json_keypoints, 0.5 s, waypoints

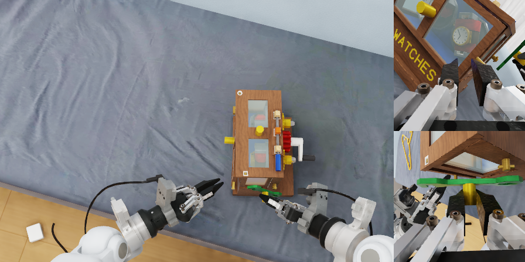R 385 -9 166, 32 77 -56, 16 -62 -77, 13. L 396 99 129, 72 -69 -5, -54 -61 57, 15. Camera 85 59 1417, 31 9 -95, 27 -96 0
{"right": {"points": [346.5, -101.7, 232.3, 381.8, 0.7, 178.2, 387.2, -19.6, 153.0]}, "left": {"points": [309.4, 181.0, 134.5, 386.7, 87.7, 138.6, 405.9, 109.4, 118.6]}}

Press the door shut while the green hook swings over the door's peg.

{"right": {"points": [346.8, -101.3, 232.3, 383.2, -2.8, 173.3, 386.5, -15.2, 158.0]}, "left": {"points": [326.6, 174.9, 113.1, 401.6, 80.0, 121.7, 423.0, 101.8, 104.0]}}
